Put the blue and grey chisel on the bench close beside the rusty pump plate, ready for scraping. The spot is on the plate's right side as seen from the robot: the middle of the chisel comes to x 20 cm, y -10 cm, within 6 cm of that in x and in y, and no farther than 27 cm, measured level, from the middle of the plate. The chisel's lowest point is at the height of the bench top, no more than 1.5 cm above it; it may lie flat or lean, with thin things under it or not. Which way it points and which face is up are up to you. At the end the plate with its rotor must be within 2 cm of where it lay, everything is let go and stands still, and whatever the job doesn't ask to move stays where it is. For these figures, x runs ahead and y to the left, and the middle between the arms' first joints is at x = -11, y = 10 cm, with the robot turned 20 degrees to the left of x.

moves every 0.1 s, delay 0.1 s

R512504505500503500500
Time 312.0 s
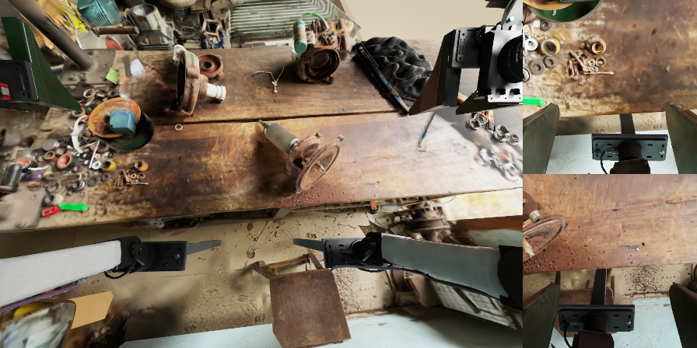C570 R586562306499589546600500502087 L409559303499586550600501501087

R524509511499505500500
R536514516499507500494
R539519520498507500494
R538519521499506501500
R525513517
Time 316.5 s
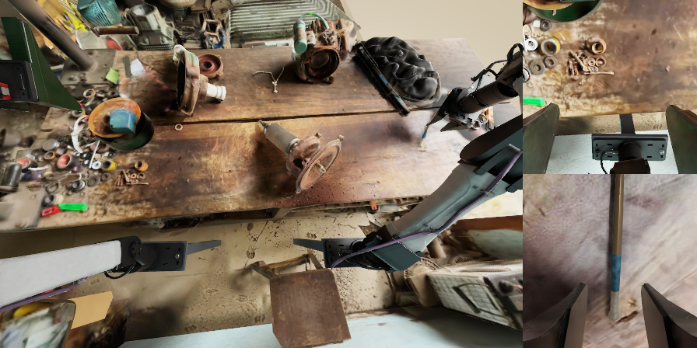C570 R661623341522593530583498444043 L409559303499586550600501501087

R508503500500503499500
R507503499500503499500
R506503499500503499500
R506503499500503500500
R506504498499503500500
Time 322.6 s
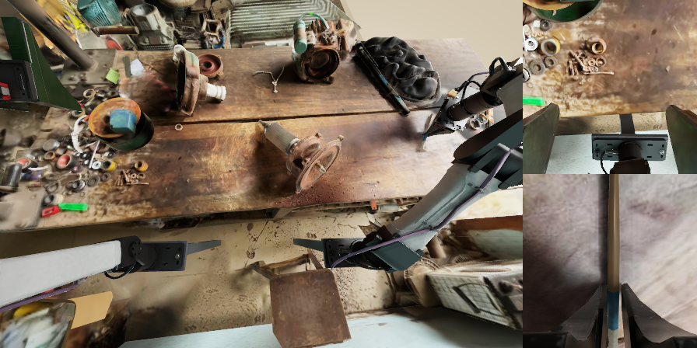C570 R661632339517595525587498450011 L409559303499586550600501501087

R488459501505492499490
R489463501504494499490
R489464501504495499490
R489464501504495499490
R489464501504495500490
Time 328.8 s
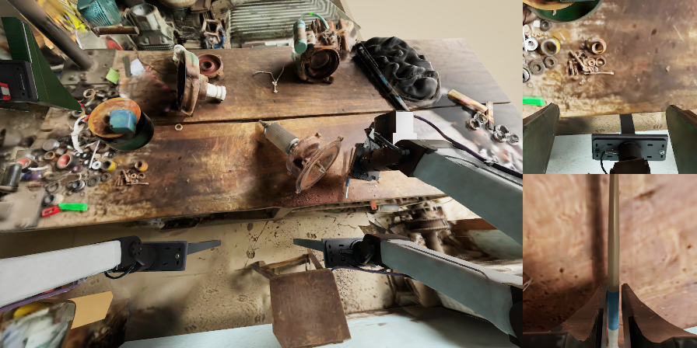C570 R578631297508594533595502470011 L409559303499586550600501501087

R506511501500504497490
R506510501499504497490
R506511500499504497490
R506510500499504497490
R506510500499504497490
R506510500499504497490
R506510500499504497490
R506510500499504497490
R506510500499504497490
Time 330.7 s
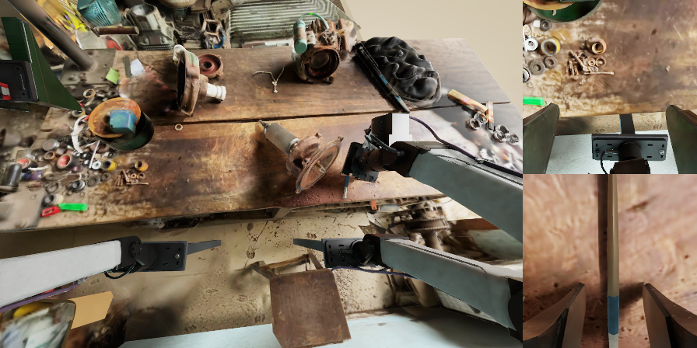C570 R579633298511593534594501467045 L409559303499586550600501501087

R501503497
R501490497
R502478497
R505458498
R508439500
R515434499
R521441492
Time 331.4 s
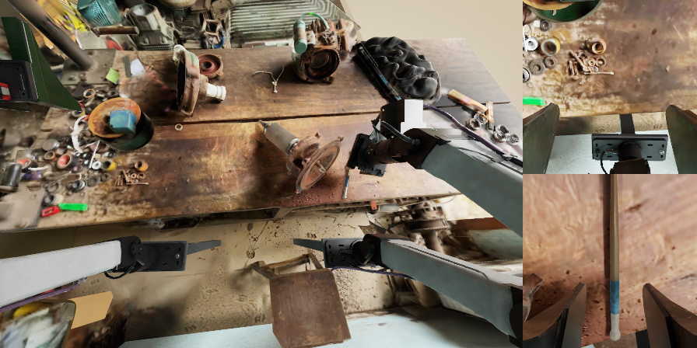C570 R580622301512592536594501466045 L409559303499586550600501501087

R516465484494498500500
R507483481493497501500
R499493482493496502500
R499493487496496502500
R499492492498497502500
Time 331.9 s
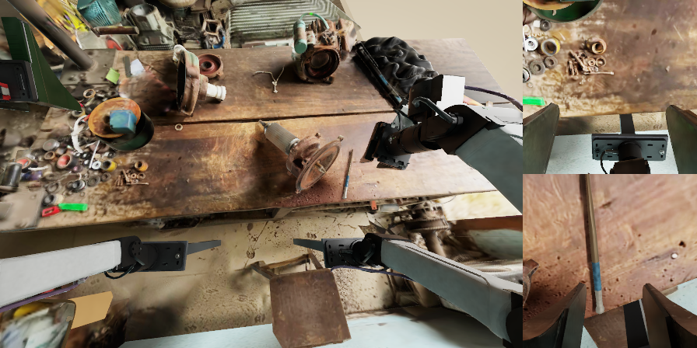C570 R585612300514593534593498464045 L409559303499586550600501501087

R499491494499497502500
R498491494499497502500
R499491495499497502500
R499491495499497502500
R499491495499497502500
R499491495500498502500
R498491496500498502500
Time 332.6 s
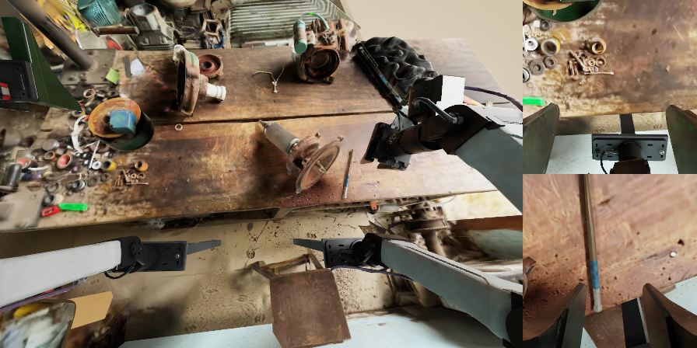C570 R585612300514593533594498465045 L409559303499586550600501501087

R498491496500498502500
R499491495499498502500
R499491495499498502500
R498491495499498502500
R498491496500498502500
R499491496500498502500
R499491496500498502500
R498491495499498502500
R498491495499498502500
R499491495499498502500
R499491496500498502500
R499491496500498502500
R499491496500498502500
R498491495499498502500
R498491495499498502500
R499491496
R499492497
R499492498
R499492498
R499492498
R499492498
R499492498
R499492498
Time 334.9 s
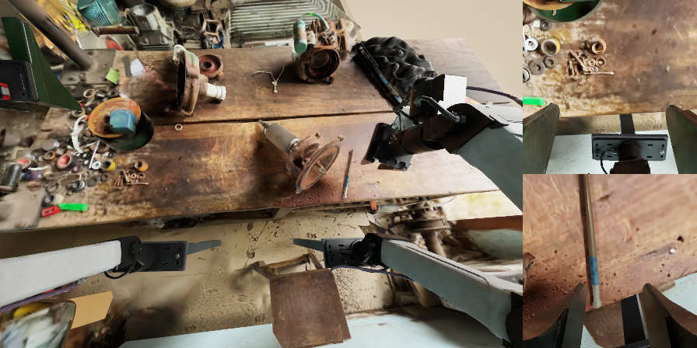C570 R585612299514594532594498466045 L409559303499586550600501501087

done
